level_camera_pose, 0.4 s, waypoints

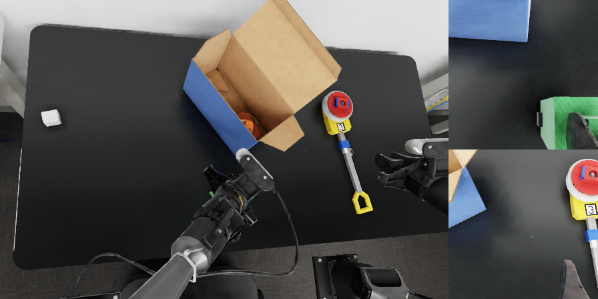R 495 570 152, -10 79 61, 99 1 15, 30. L 205 707 103, 36 86 35, 69 0 -73, 18. Camera 850, 24 94 25, 97 -25 0
R624643288490579561599501515030 L551677276536586535569500427018

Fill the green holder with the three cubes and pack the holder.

L548684273531590530569501427000
